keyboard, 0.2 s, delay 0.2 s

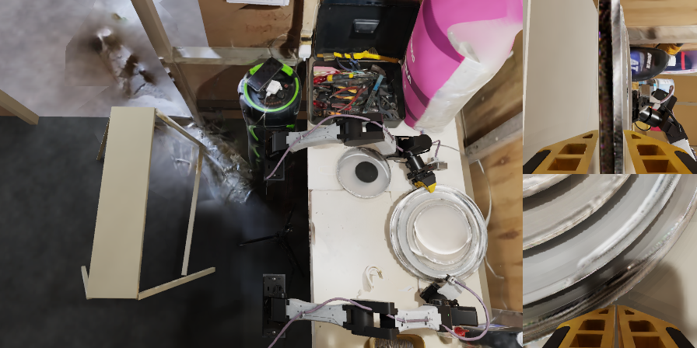R 623 1307 -58, 39 81 44, 78 -3 -63, 0. L 625 1272 290, 42 10 -90, 5 -99 -9, 13. Camera 1326, 0 96 27, 100 0 0

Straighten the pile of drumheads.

R> d1 r8 s28 L> w1 x13
